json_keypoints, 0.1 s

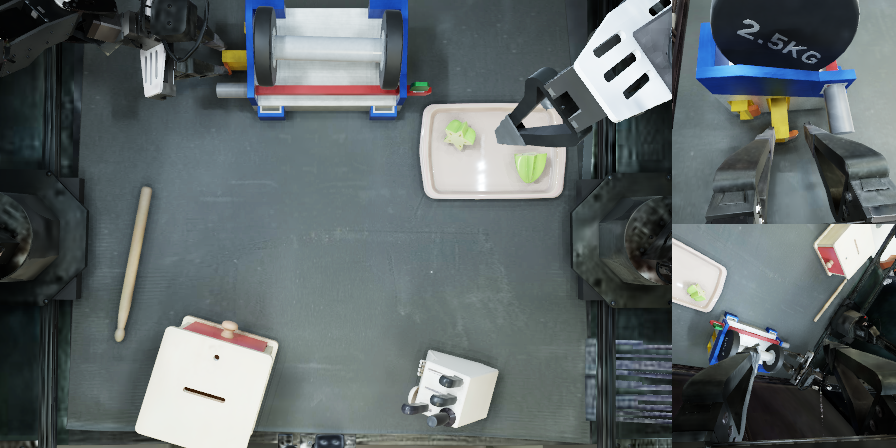R 99 -160 423, -28 37 -89, -51 72 46, 56. L 264 163 62, 0 -73 -69, -100 -1 0, 27. Camera -1 1 854, 3 -1 -100, 1 -100 1
{"right": {"points": [132.9, -203.9, 529.0, 119.0, -187.2, 405.0, 79.9, -132.1, 440.2]}, "left": {"points": [263.7, 250.4, 144.1, 240.8, 163.1, 61.6, 287.5, 163.5, 61.5]}}

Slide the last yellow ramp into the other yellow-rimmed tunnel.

{"right": {"points": [132.8, -203.9, 529.0, 118.9, -187.3, 404.9, 79.6, -131.9, 440.4]}, "left": {"points": [261.6, 271.1, 144.8, 240.7, 184.3, 61.6, 285.0, 185.0, 61.6]}}
